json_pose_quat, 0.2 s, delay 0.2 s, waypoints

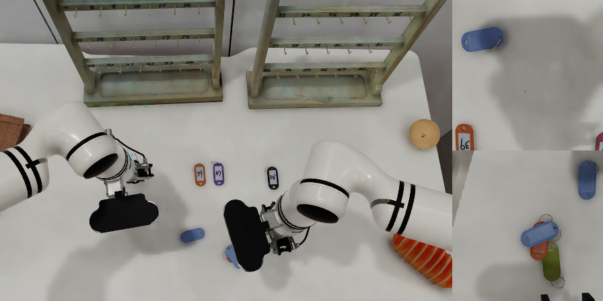R 293 -115 72, 1 6 -100, 96 27 3, 36. L 406 140 56, 19 -4 -98, -14 99 -7, 21. Camera 151 3 866, 36 -5 -93, -2 -100 4
{"right": {"position": [0.293, -0.115, 0.072], "rotation": [0.012, -0.601, -0.798, -0.027], "gripper": 0.036}, "left": {"position": [0.406, 0.140, 0.056], "rotation": [0.093, -0.072, 0.993, -0.028], "gripper": 0.021}}

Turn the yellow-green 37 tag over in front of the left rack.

{"right": {"position": [0.291, -0.112, 0.070], "rotation": [-0.001, -0.580, -0.815, 0.002]}, "left": {"position": [0.408, 0.139, 0.054], "rotation": [0.096, -0.029, 0.995, 0.004], "gripper": 0.015}}
